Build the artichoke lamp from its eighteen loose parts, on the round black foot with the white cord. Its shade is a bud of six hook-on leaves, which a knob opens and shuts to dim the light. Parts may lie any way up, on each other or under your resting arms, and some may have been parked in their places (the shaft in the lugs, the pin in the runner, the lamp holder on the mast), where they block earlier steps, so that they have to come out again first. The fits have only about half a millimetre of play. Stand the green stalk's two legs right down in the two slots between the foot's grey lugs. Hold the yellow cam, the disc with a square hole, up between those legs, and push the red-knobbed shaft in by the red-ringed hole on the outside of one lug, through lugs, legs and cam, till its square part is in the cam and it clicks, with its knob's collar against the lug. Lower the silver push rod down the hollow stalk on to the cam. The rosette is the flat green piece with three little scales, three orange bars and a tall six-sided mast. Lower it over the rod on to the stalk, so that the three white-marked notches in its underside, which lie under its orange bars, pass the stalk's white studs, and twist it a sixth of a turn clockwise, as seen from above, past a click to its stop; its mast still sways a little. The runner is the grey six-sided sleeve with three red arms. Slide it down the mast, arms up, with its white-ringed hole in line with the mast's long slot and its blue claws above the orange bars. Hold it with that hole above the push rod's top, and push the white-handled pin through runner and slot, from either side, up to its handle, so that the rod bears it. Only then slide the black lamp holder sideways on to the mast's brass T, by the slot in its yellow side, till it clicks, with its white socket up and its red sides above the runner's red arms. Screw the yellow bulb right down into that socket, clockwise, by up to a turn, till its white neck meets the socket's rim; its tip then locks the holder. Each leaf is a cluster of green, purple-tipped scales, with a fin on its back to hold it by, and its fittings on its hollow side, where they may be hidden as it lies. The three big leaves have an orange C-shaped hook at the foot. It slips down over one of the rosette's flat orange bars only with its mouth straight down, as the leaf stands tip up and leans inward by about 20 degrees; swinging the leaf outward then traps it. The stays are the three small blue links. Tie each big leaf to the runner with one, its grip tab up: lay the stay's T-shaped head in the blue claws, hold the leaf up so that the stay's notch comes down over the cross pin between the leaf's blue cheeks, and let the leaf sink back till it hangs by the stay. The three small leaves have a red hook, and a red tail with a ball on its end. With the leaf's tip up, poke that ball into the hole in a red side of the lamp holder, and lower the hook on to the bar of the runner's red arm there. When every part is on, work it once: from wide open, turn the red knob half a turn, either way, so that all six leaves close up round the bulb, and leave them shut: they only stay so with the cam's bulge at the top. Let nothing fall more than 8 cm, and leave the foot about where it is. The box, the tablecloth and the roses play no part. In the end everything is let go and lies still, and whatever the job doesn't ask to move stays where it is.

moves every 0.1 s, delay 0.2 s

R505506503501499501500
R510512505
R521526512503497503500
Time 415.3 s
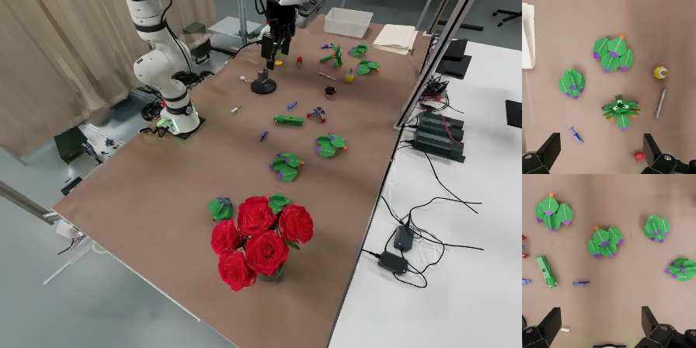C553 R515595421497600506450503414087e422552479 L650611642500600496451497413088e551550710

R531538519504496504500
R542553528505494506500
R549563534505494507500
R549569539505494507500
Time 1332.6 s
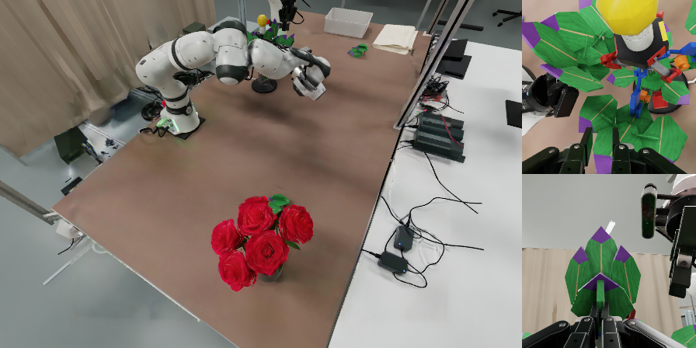C553 R519645566439459568574502567008e476611470 L534641587488586451451538578024e514550730

R501502500
hold
hold
hold
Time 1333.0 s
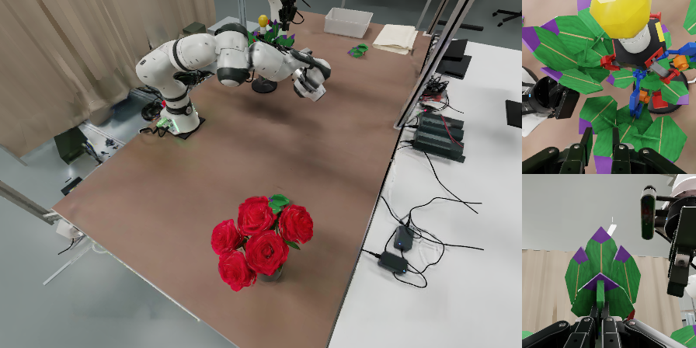C553 R520645566439458567574502567008e476612471 L534641587488586451451538578024e514550730

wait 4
R499502500500499501493
R499503500501499502493
R499503500503499502493
R499504500504499503493
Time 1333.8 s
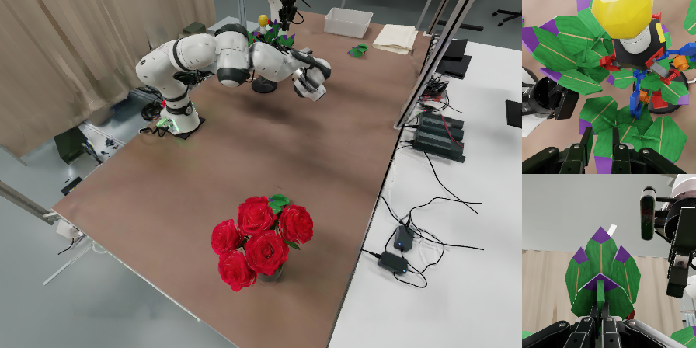C553 R520645566440457567574502568007e476613471 L534641587488586451451538578024e514550730

R499503499503499502493
R500502499
hold
hold
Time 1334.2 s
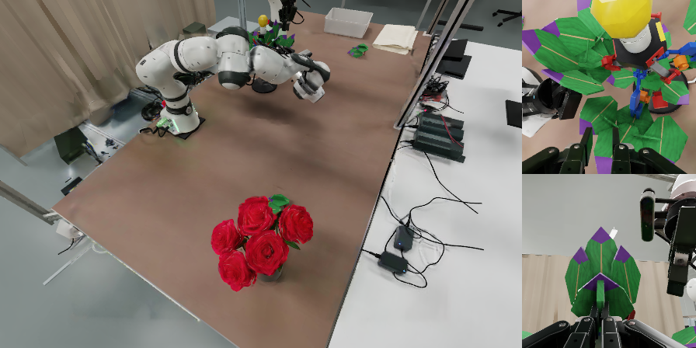C553 R520646566440454565573502568007e477615471 L534641587488586451451538578024e514550730

hold
hold
hold
hold
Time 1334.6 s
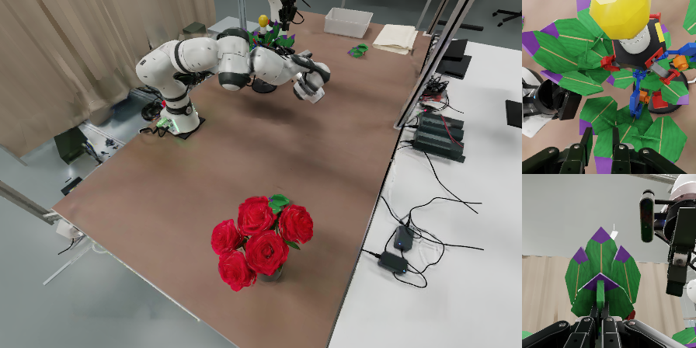C553 R520646566440453565573501568007e477616471 L534641587488586451451538578024e514550730

hold
R499501500500500500514
R499501500500500500509
R499501500500500500509
hold
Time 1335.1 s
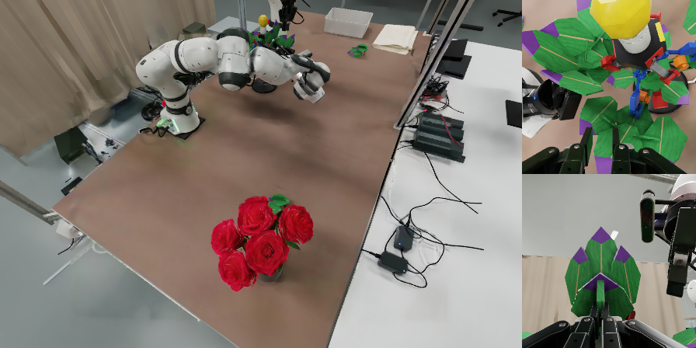C553 R520646566440453565573501568017e477616471 L534641587488586451451538578024e514550730

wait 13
R503499496
R507498492
R511497488
R515496485
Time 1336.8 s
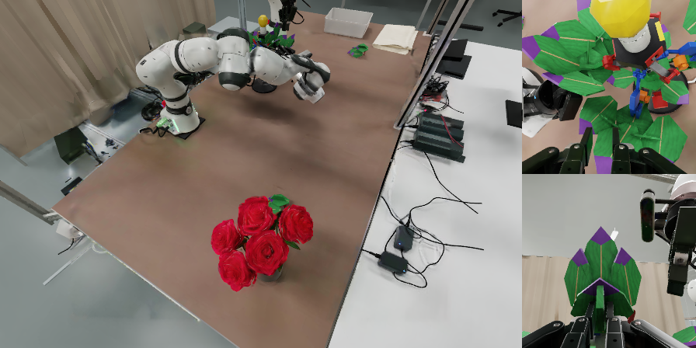C553 R520646566440453565573501569016e477616471 L534641587488586451451538578024e514550730

R516496484
R516497486
R514498487
R511499491
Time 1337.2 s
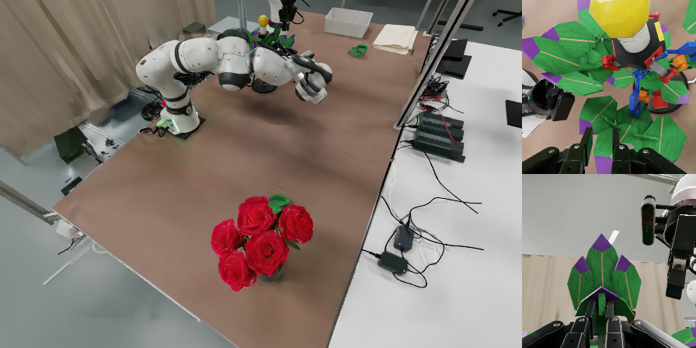C553 R522645562439454565573501568016e477617471 L534641587488586451451538578024e514550730

R510499491
R510498491
R511498490
R511497490
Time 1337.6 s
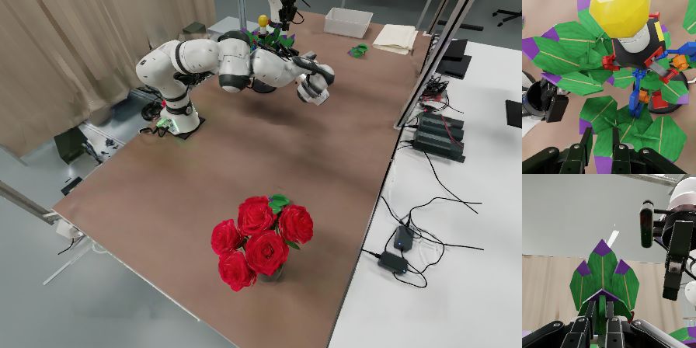C553 R524645560440454565573501568016e477619471 L534641587488586451451538578024e514550730

R509498492
R507498494
R506499496
R505499497
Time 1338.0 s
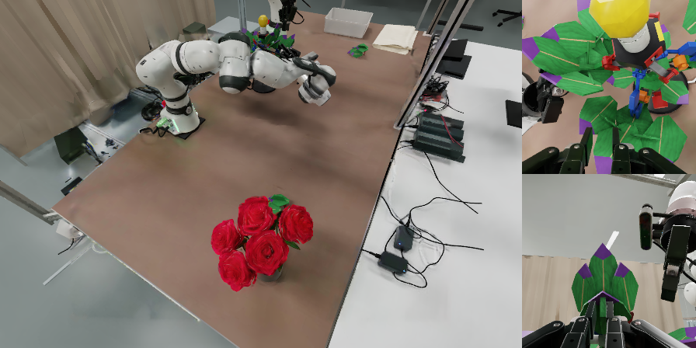C553 R526645559440454565573501568016e477620471 L534641587488586451451538578024e514550730

R504499497
R503498498
R503498498
R503498498
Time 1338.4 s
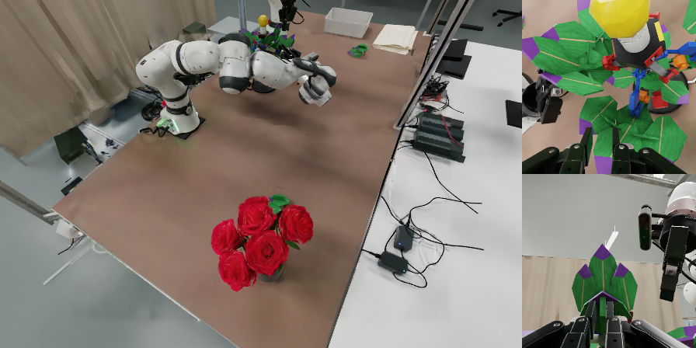C553 R526645558440454565573501568016e478620471 L534641587488586451451538578024e514550730

R503498498
R503498498
R503498498
R503498499
R502498499
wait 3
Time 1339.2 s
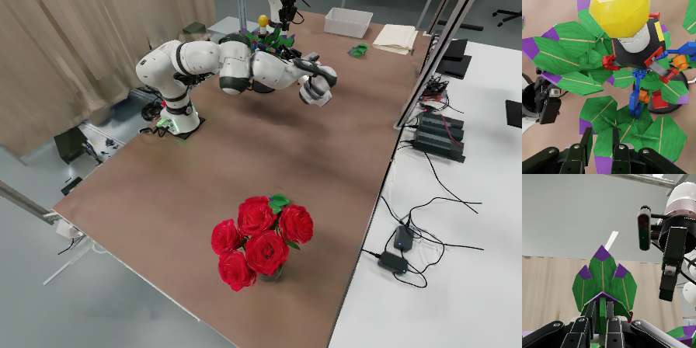C553 R527645558440454565573502568016e478620471 L534641587488586451451538578024e514550730

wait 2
R503499497495500500500
R505500494490501500500
R511504484478503500500
R514507477467505500500
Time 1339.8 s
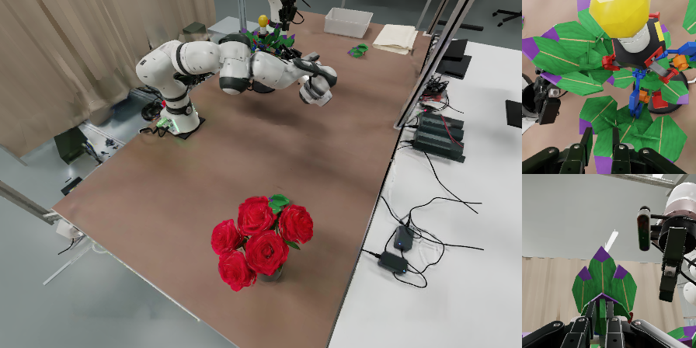C553 R528645557440454566572504569016e477619470 L534641587488586451451538578024e514550730

R517513461453509500500
R517516449444513501500
R515520434440517502500
R512522423439521504500
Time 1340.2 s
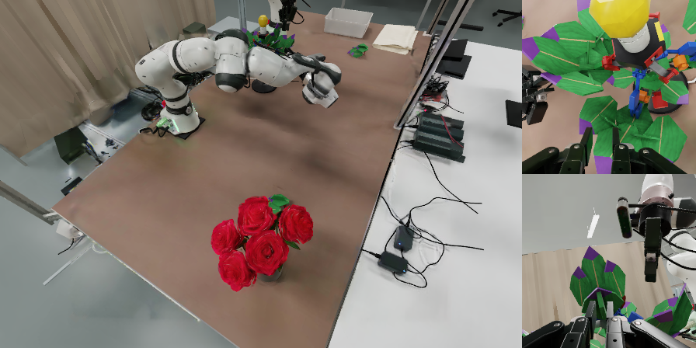C553 R537649546448482583576534555016e472606465 L534641587488586451451538578024e514550730

R508524415441524505500
R504524410445526506500
R499521407450527506500
R496517405454527505500
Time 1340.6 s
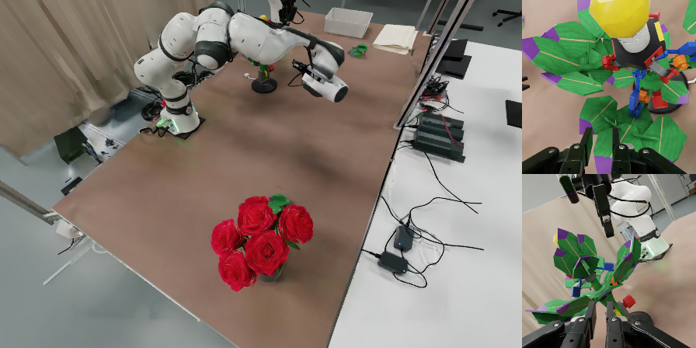C553 R544655521468529590580559510016e460585463 L534641587488586451451538578024e514550730

R494516404458528505500
R492515402461528504500
R490519403465528503500
R489522403467527501500
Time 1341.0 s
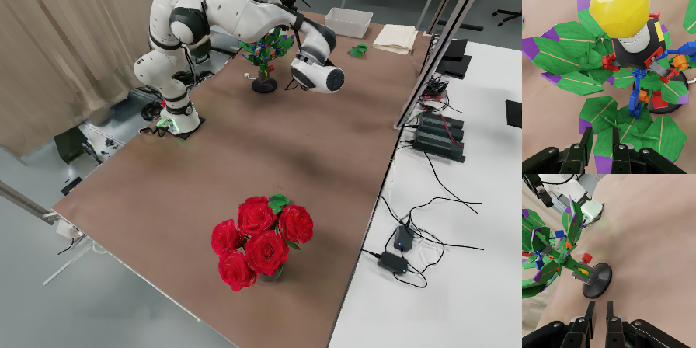C553 R546661496486559580573561468016e450572466 L534641587488586451451538578024e514550730

R487526404470525500500
R486528405472524500500
R483529406474523499515
R482530406475522498515
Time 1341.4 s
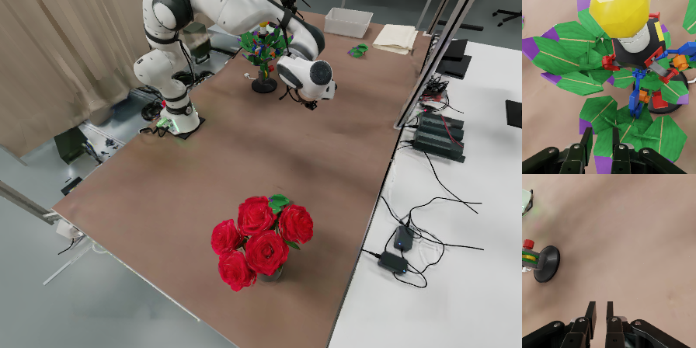C553 R546671468503580560558548434016e444566467 L534641587488586451451538578024e514550730

R478528406476521497513
R475525405476520496500
R471521405476520495500
R469517405476519495500
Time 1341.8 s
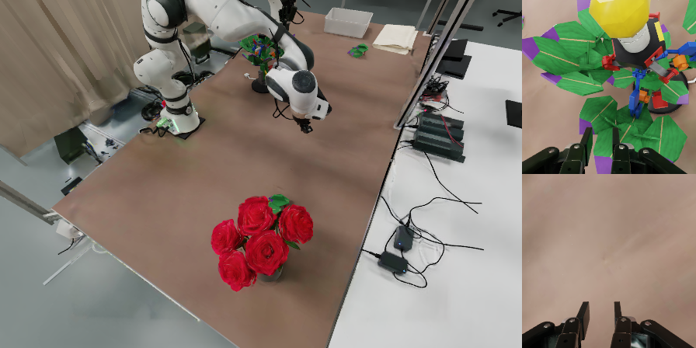C553 R544686438517592536538527412031e442565466 L534641587488586451451538578024e514550730

R464513405476519494500
R462509405476519493500
R458504406475518491500
R454501408475518490500
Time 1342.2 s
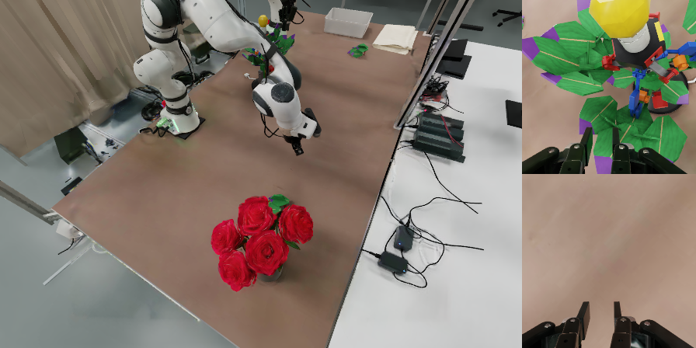C553 R536694411527596510520505402031e440565463 L534641587488586451451538578024e514550730

R453495417476517488500
R452491425478515486500
R456486440480512486500
R458483450483509487500
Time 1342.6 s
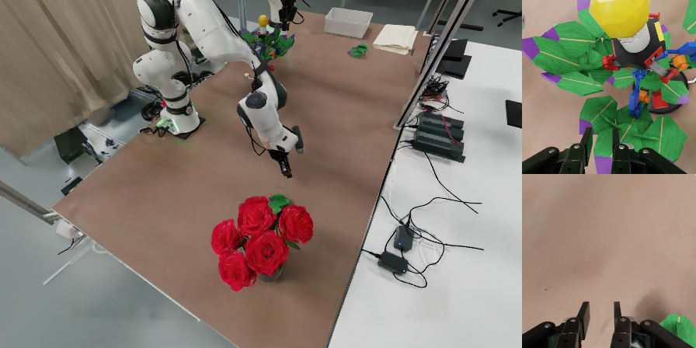C553 R526696388539591483500481402031e436565458 L534641587488586451451538578024e514550730

R463481462486507489500
R467481469488506490500
R471484475490504493500
R474489481491503496500
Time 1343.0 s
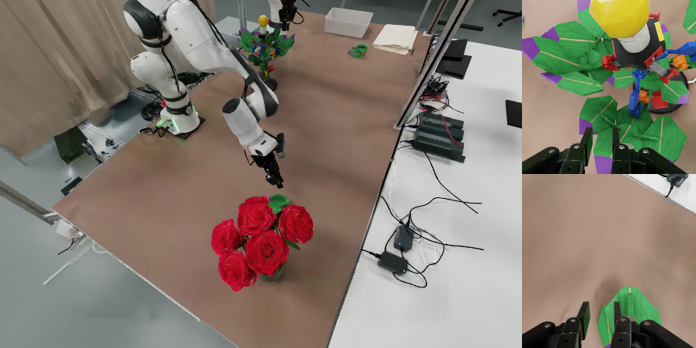C553 R518692378549582470489472405031e427567450 L534641587488586451451538578024e514550730

R480495487493502499500
R485497492494500501500
R488498495494499502500
R488497495494498503500
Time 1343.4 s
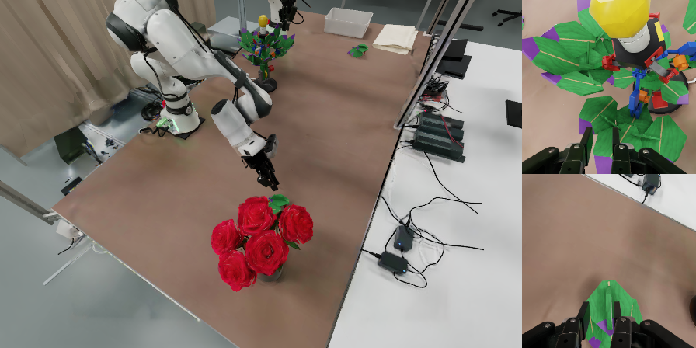C553 R516691375552579466484470406031e419568444 L534641587488586451451538578024e514550730

R486498494494498503500
R485498493495498504500
R484498493495498504500
R485499493495498504500
